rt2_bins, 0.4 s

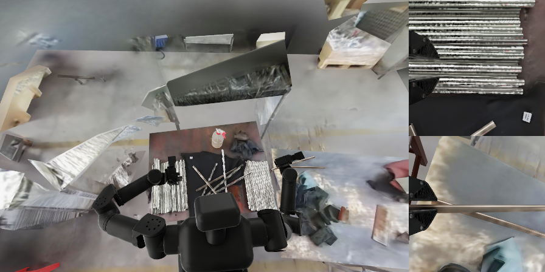R 367 -538 78, 11 -35 -93, -97 -23 -3, 14. L 312 213 96, 9 1 -100, 6 -100 0, 28. Camera 61 35 1336, 42 -2 -91, -6 -100 0

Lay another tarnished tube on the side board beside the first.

0 154 77 97 126 134 70 255 128 128 128 128 128 128 190
